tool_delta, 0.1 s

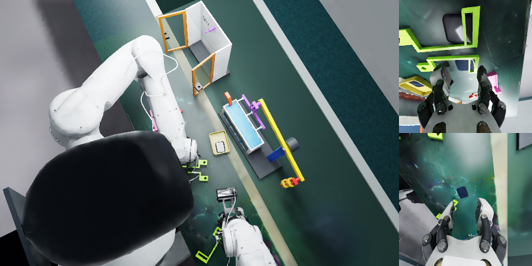R 113 1106 -41, -3 97 25, 99 0 13, 50. L -72 1193 176, -4 100 0, -100 -4 8, 60. Camera 1213, 0 97 23, 100 0 0

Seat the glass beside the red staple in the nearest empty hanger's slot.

R500500500500500500499 L500500504500500500501
